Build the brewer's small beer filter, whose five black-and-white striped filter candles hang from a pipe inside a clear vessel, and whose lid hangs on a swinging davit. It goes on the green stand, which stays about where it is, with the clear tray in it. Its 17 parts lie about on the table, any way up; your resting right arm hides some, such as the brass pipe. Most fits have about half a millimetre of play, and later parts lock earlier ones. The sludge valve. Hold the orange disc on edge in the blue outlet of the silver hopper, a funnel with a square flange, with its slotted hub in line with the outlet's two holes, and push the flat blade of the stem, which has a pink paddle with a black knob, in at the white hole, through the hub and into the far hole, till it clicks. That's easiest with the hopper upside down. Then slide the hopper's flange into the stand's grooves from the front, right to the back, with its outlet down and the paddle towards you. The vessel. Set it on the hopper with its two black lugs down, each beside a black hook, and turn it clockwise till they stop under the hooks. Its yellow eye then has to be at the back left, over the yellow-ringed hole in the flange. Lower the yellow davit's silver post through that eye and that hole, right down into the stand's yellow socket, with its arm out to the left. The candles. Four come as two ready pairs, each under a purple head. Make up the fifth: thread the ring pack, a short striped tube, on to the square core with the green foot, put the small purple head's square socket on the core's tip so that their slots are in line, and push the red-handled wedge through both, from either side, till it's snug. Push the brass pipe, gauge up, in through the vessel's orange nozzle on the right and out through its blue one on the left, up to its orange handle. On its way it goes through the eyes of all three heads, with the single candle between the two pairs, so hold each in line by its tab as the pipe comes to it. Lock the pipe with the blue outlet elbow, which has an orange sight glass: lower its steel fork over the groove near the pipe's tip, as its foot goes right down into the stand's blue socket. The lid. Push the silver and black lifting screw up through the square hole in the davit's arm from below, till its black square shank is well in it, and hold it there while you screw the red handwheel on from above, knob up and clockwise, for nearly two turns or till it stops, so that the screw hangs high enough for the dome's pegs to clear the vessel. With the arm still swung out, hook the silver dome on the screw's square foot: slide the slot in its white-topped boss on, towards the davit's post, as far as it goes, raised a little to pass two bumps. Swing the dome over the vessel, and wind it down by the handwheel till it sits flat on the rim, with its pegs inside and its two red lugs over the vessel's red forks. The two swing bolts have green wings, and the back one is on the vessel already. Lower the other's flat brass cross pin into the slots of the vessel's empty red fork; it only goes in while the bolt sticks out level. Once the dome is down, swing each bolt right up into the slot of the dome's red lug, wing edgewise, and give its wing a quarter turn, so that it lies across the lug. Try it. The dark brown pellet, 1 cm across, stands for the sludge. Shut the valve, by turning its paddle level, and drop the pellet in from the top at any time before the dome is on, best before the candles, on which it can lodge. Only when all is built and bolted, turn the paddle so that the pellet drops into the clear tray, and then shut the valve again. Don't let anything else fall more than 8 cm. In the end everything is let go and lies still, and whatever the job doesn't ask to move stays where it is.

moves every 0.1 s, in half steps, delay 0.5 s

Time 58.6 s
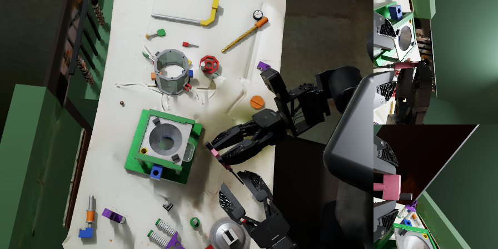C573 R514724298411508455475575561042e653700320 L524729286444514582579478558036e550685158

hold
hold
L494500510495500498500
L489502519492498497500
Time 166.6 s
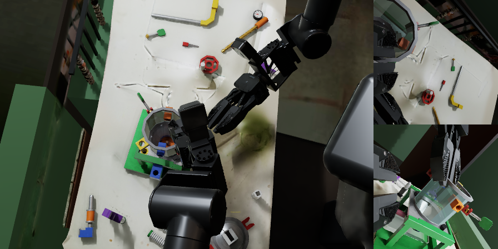C573 R514744320431517430459570558020e586666403 L496730322479571567595499530008e499661199

L499500498501504502492
L498500496501506502492
L499500498500506500492
L497500499500504500492
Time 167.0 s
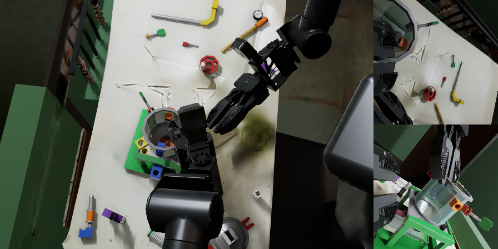C573 R514744320431517430459570558020e586666403 L496730321482571568597499526008e499660198

L497500499500504500492
L499500498500506500492
L500500500500500500492
L500500500500500500492
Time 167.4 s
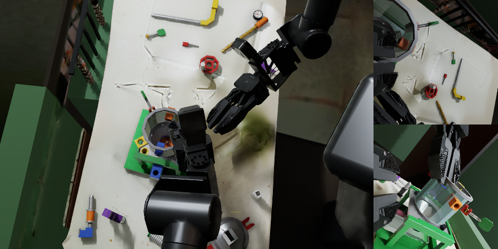C573 R514744320431517430459570558020e586666403 L497730321485571569598499522008e499660197

hold
hold
hold
hold
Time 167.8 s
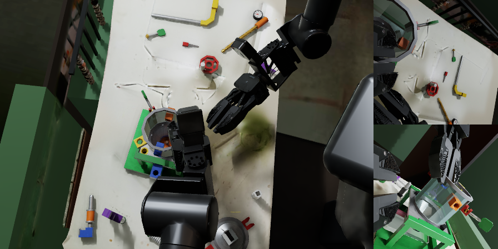C573 R514744320431517430459570558020e586666403 L496730320487571569598499519008e499659197

L500500500500500500514
L500500500500500500510
L500500500500500500508
hold
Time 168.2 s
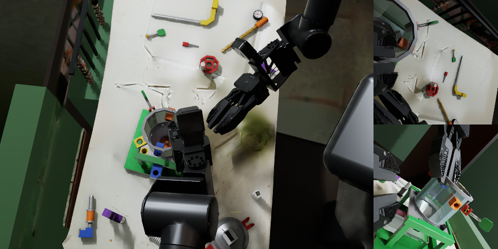C573 R514744320431517430459570558020e586666403 L496730320487571569598499519008e499659197

hold
hold
hold
hold
hold
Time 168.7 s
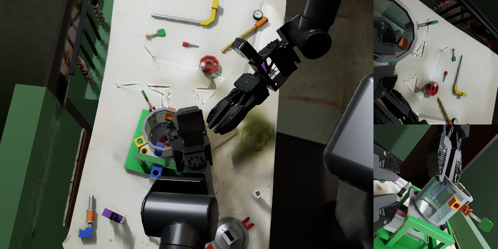C573 R514744320431517430459570558020e586666403 L497730320488571569598499518017e499659196

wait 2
R506496512507490505500 L501494493
R510494524515482508500 L503486487
R505496545522478511500 L503478483
R506492546522474513500 L503474480
R506492551524474512500 L503468474
R505492549525474514500 L503460471
R505492549525474514500 L501472484
R505492549524474512500 L501490497
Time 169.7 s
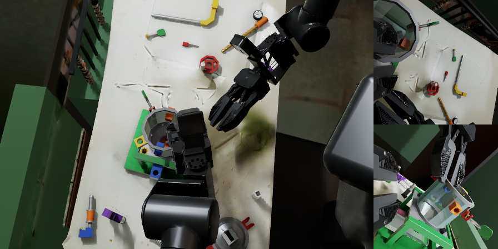C573 R517743322437520425451565558020e589663405 L497729319487571569598499519017e500658195

R505490549522474513500
R505490549523474515500
R505492549523474515505
R502488548522474513500
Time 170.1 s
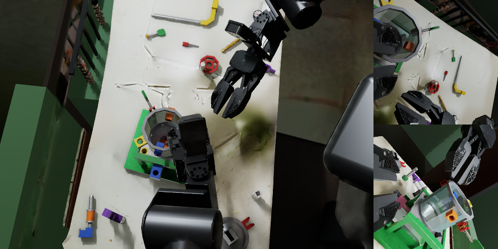C573 R520741330452528417433550555020e595656406 L498723314487571569598499519017e501655190

R502488548524474512500
R502488548523474515500
R502486548522474516500
R502488548523474515500
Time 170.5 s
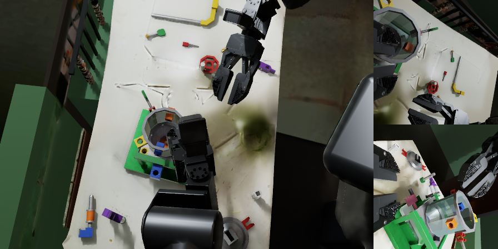C573 R523740339467538414418534546021e600653406 L497722313487571569598500519017e502654189

R501488547523474515500
R503486546522472513500
R504488547522472513500
R501488547522474516500
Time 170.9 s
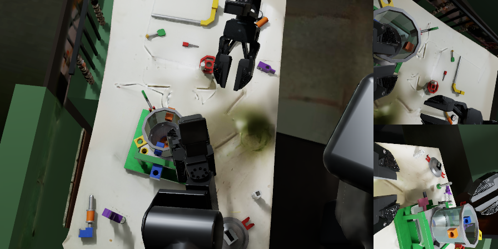C573 R526739347482550415407520532025e603652406 L498722313487571569598499519017e502654189

R500492545521472514500
R499496546521472514500
R493500548521472514500
R491504549520470512500
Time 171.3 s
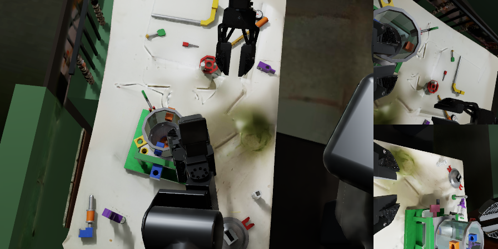C573 R529737356495563422401508513025e603650406 L498722313487571569598499519017e502654189

R489512548520468512505
R487518549519470511505
R482522549519470511500
R480524548519470511500
